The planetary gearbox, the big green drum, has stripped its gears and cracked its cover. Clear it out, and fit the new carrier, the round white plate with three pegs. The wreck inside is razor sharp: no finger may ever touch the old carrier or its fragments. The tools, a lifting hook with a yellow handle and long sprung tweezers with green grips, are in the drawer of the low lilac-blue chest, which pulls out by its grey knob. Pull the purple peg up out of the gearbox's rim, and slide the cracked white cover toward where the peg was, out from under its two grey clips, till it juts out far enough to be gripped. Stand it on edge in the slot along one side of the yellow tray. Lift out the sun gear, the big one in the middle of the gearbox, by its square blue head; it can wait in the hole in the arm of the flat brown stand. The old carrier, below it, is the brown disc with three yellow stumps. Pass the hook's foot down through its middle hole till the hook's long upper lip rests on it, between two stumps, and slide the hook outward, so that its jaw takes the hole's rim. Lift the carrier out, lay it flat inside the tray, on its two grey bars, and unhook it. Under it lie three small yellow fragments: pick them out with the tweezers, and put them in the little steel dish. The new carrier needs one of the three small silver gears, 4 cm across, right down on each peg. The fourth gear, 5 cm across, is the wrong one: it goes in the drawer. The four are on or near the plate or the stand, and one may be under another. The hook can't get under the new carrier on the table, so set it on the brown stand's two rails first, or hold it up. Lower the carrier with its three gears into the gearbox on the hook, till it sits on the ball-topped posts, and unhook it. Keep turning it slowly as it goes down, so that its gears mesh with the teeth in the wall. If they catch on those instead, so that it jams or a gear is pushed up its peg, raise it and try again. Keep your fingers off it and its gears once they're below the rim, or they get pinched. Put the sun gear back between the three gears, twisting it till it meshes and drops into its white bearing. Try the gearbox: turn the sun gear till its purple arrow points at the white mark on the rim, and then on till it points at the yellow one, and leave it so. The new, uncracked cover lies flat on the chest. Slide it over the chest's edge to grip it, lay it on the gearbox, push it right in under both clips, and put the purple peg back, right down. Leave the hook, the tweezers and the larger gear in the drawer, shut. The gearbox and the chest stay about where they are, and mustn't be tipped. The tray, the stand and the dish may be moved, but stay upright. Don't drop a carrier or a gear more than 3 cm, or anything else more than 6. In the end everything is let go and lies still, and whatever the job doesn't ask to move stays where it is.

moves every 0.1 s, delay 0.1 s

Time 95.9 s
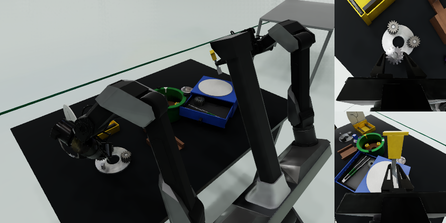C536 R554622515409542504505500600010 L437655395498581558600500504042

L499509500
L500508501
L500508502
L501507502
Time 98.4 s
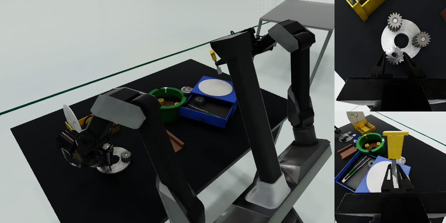C536 R554622515409542504505500600010 L437664395498580560600500503042

L501510499
L501508499
L501506499
L501506499
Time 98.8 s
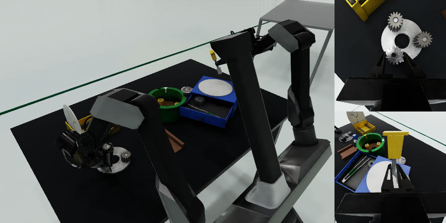C536 R554622515409542504505500600010 L437665396498580560600501503042

L501506499
L501506499
L501506499
L502505499
L502504499
hold
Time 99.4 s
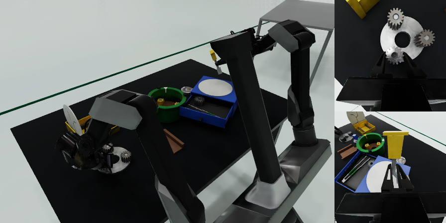C536 R554622515409542504505500600010 L437667395499581559600500503042

L500498500
L500498500
L500498500
hold
hold
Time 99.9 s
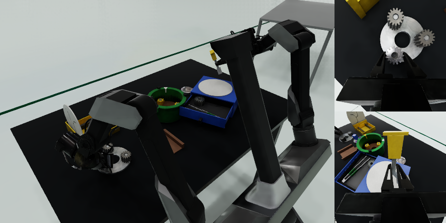C536 R554622515409542504505500600010 L437667395498581559600500503042

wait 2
L500503500
L499506500
L500506500
L500507500
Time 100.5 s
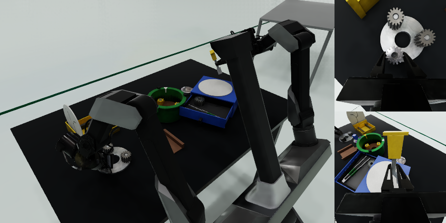C536 R554622515409542504505500600010 L437668395498580559600500503042

L499508501
L500507501
L500505501500500500514
L500502500500500500513
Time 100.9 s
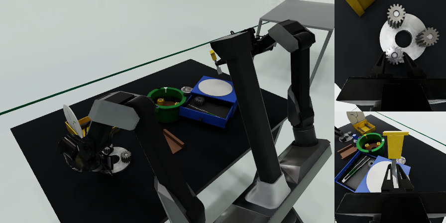C536 R554622515409542504505500600010 L437669395498581559600500503042

L500502500500500500511
hold
hold
hold
